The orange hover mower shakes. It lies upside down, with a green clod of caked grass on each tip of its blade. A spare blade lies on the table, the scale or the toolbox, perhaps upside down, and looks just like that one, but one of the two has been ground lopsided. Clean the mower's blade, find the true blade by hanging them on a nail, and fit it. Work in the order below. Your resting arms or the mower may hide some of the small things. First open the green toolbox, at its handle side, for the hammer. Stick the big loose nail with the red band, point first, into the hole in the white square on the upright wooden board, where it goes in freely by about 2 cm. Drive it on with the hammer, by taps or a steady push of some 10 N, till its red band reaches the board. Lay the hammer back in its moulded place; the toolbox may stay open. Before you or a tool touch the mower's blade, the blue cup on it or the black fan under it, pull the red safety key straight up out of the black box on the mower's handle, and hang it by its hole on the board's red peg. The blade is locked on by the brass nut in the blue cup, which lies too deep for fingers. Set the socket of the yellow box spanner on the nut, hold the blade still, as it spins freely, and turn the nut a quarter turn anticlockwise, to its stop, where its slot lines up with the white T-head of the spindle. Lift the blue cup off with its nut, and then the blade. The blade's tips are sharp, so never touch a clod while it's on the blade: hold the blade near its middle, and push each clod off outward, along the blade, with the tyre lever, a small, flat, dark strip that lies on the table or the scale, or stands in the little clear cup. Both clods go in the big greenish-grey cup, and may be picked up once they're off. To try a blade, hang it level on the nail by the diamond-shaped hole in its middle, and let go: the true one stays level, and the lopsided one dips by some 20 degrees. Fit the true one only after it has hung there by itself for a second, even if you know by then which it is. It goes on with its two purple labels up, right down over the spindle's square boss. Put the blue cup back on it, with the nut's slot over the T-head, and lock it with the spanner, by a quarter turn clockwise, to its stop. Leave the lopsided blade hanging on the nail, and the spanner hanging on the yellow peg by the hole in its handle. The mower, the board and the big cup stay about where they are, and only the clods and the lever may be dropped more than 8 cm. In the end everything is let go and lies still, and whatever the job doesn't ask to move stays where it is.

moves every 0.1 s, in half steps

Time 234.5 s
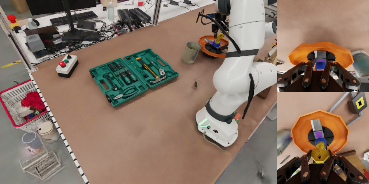C549 R669650525518588456593499536066e766540554 L676666514467580550417500445044e614548425

R501500497501538502490
R501500497498538501490
R500500500498538501490
R499500498500538500490
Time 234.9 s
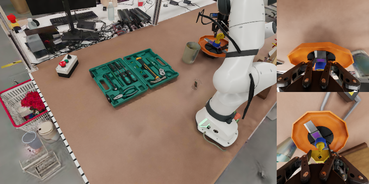C549 R669650525505588453600499509066e772534552 L676666514467580550417500445044e614548425

R497500499501538502490
R497500499501540502490
R497500499501540502490
R497498499501538502490
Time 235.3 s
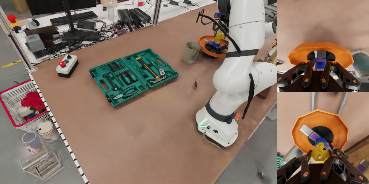C549 R669650525491588454598499480066e776530548 L676666514467580550417500445044e614548425

R497498499501538502490
R497498499499538503490
R497498499501538502490
R497498499501538502490
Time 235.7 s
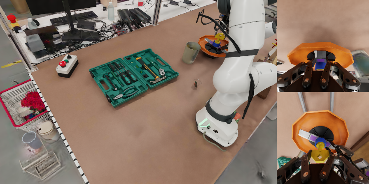C549 R669650525479588458588499453066e781527543 L676666514467580550417500445044e614548425

R496498500500540500490
R496498500500540500490
R496498500501538502490
R496498500501538502490
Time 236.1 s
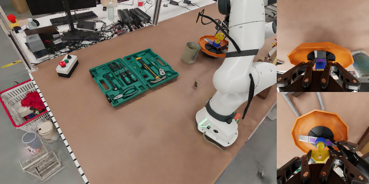C549 R669650525468589466571499429066e783524538 L676666514467580550417500445044e614548425

R496498500501538502490
R496498500501530502490
R496498500501524502490
R496498501500520500490
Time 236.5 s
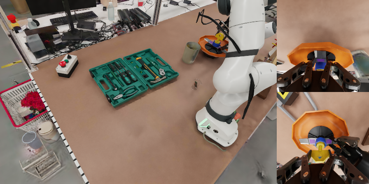C549 R669650525461588474554499416066e785523535 L676666514467580550417500445044e614548425

R496498501500516500490
R496498501501516502490
R496498501501516502490
R496498500501516502490
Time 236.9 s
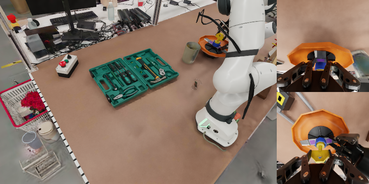C549 R669650525458588479544499410066e785523533 L676666514467580550417500445044e614548425

R496498500500516500490
R496498501500516500490
R496498501500516500490
R494498502501518502490
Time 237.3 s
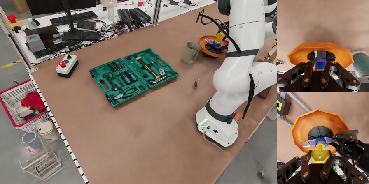C549 R669650525456588484533499406066e785523532 L676666514467580550417500445044e614548425

R494498502501518502490
R494498502503516501490
R500500500500500500490
R500500500500500500490
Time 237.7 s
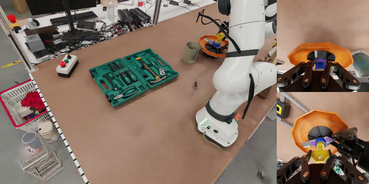C549 R669650525455588487528500404066e785523531 L676666514467580550416500445044e614548425

hold
hold
hold
hold
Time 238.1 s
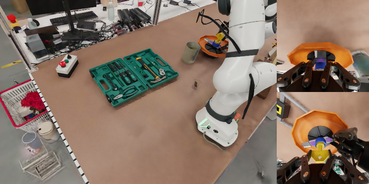C549 R669650525455589487528500404066e785523531 L676666514467580550416500445044e614548425

R500500500500496500490
R500500500500490500490
R500500500500492500490
hold
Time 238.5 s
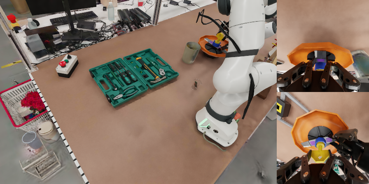C549 R669650525456589486531500405066e785523531 L676666514467580550417500445044e614548425

hold
hold
R498486501
R498472501
R500448500500498500490 L500500500500500500517
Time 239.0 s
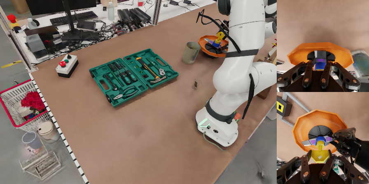C549 R669646525455588486532501405066e788522530 L676666514467580550417500445044e614548425

R504438500500496500490 L500500500500500500517
R528458500504482494490 L500500500500500500517
R545480500508468493490 L500500500500500500511
R555492503510466492490 L502472495
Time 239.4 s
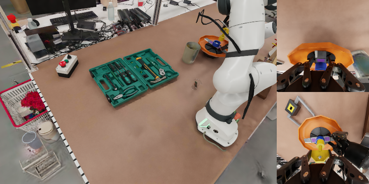C549 R675639525461590483546504411066e797519524 L676666514467580550417500445061e614547425

R554490501511464494490 L507446489
R555492499510464492490 L504424482
R551492500508466493490 L497428475497496499500
R532494501505478496490 L494460483
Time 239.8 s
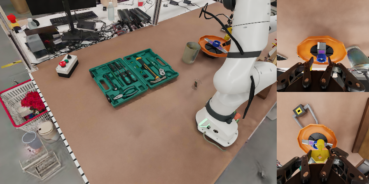C549 R685637526469593481566507425066e805518520 L677653511467581549417501444061e613540418

R534494500505478496490 L473470478493490492500
R545494500509468495490 L457474465488480485500
R535494502504478494490 L465474475489488489500
R534490500502478495490 L465478475489488487500
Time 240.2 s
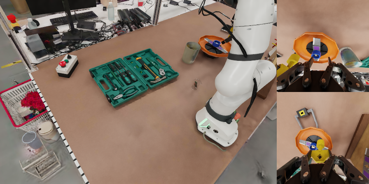C549 R692636526476595480579507439066e810518517 L671647507469586541424503436061e609534412

R542496497504466494490 L458490462487478481500
R535494502503478497490 L458488473489484487500
R534492500503478497490 L459482475491486488500
R544496497502468495490 L464486460485478482500
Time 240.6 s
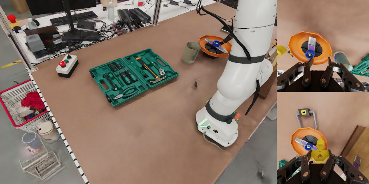C549 R699636526483596479590506456066e814518516 L663645501474592529434505425061e604531406

R535494502500478496490 L460486474489486487500
R532490499501478497490 L457486477491488486500e490476455
R541498489502466495490 L462488461487478483500e493476452
R535496496500478496490 L464484471489484489500
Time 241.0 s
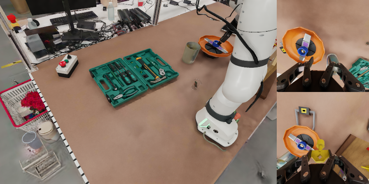C549 R707635526490597478596504474066e818518514 L654642496482597518445505417061e601526398

R530494493501478497490 L459484477491486486500
R537500484500466496490 L462488461487480481500
R531500486499478496490 L458488473489486487500
R527496486499478496490 L461488476489486487500
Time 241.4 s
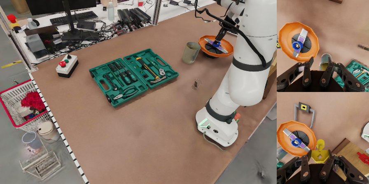C549 R713635524496597477600502492066e821519513 L646639491490599509455504411061e596524390

R535500474499466496490 L469486462486478484500
R542502463498462494490 L451482465487480483500
R541502466496462495490 L459488475491486486500
R540506464493462494490 L489498481493494494500
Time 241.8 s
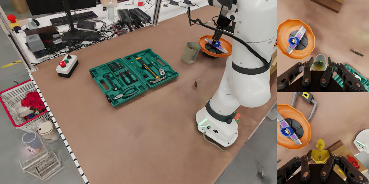C549 R721635516506597476598498519066e824519513 L638636486500600500467501406061e587525386

R537504463494462496490 L499498492
R537504463492462496490 L503500497
R539504462492462496490 L499502496
R540504464490464495490
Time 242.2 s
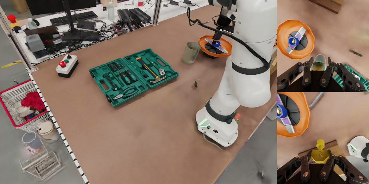C549 R729637509516595474589497546066e825519514 L639636486500600500467500406061e587525386

R536502465490468497490
R523500476493480498490
R518500480495482498490
R518502480495480498490
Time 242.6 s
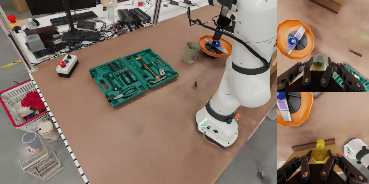C549 R734637504522594473580498561066e826519514 L638636485500600500467500406061e587525386

R518502480495482498490
R514500486495486498490
R511500489497490497490
R509500490497490499490
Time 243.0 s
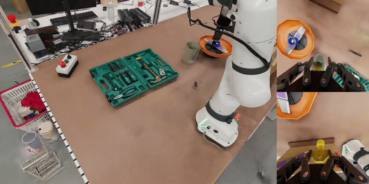C549 R736638501526593474574499568066e826519515 L638636485500600499467500406061e587525386

R510500488496490500490
R512500487496490500490
R510500488496490500490
R507498491497494499490
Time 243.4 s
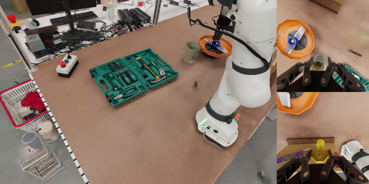C549 R738638499528592474569500572066e826519515 L638636485500600499467500406061e587525386

R503498497
hold
hold
hold
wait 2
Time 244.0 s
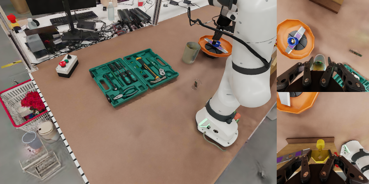C549 R738638499528592473569500573066e826519515 L638636485500600500467500406061e587525386

hold
hold
R508504493
R515508488
R516510486
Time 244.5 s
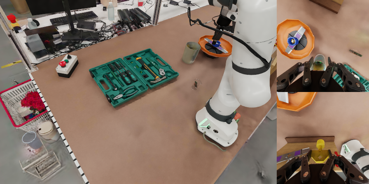C549 R740639497529592473568500573066e826519515 L638636485500600500467500406061e587525386

R510506492
R508504493
R508506493
R511506489500500500490
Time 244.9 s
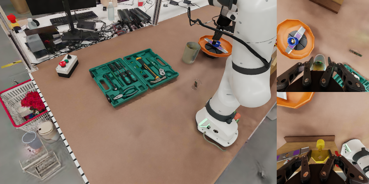C549 R742640496529592473568500573066e827519515 L638636485500600500467500406061e587525386

R511506489
R508504493
R504502499
R502502499
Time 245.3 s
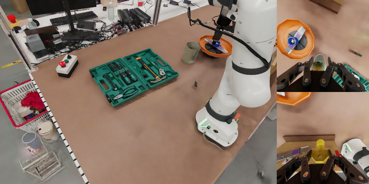C549 R743641495529592473568500573066e828519514 L638636485500600500467500406061e587525386

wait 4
R505500496
R508502493
R508502493
R508502493
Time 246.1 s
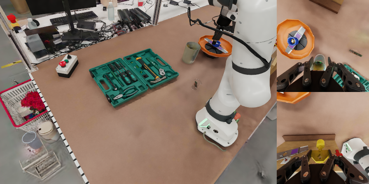C549 R745641493529592473568500573066e830520514 L638636485500600500467500406061e587525386

R508502493
R508500493
R508502493
R508502493
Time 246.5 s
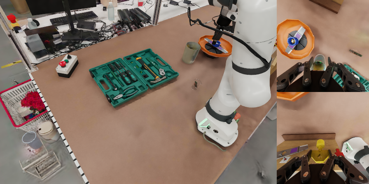C549 R746641492529592473568500573066e832520514 L638636485500600500467500406061e587525386

R508502493
R508500493
R507500491
R508502493
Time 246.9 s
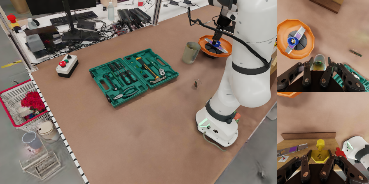C549 R748642490529592473568500573066e833520514 L638636485500600500467500406061e587525386

R508502493
R510502492
R508502493
hold
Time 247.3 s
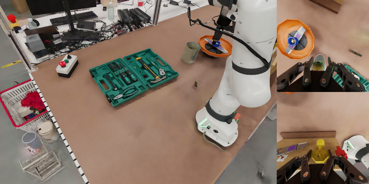C549 R749642489529592473568500573066e835521513 L638636485500600500467500406061e587525386

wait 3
R499504503
R498510501
R500510500499500498520
R498508501500500500520
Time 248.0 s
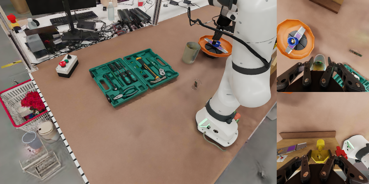C549 R749642489529592472569500573070e834521514 L638636485500600500467500406061e587525386

R497506499500500500520
R499502498500500500512
hold
hold
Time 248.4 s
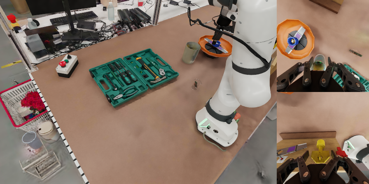C549 R749643489529592472569500573085e833520514 L638636485500600500467500406061e587525386

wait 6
R488486513
R475474524
R466462536
R466464536
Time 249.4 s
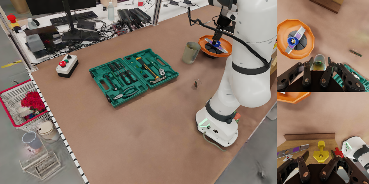C549 R744637494529592472569500572085e831520514 L638636485500600500467500406061e587525386

R463466537
R458468541
R458474541
R465482537
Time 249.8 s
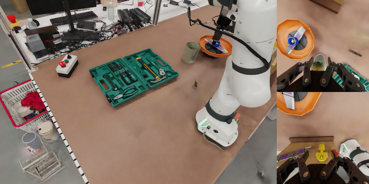C549 R735631501529592472569500572085e826519515 L638636485500600500467500406061e587525386

R474488529
R479490523
R484492519
R487494516
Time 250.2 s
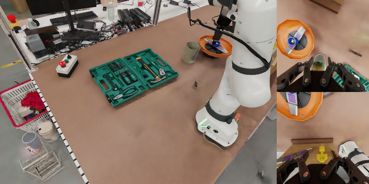C549 R731629505529592472569500572085e821518517 L638636485500600500467500406061e587525386

R490494514
R490494512
R490494512
R490496512
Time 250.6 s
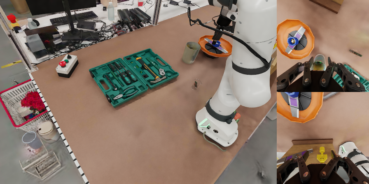C549 R729628507529592472569500572085e820518517 L638636485500600500467500406061e587525386

R490496512
R493498509
R498500507
R501500504
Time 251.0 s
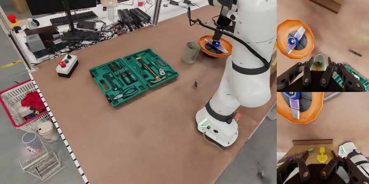C549 R728628508529591472569500572085e818518518 L638636485500600500467500406061e587525386

R501500504
hold
hold
hold
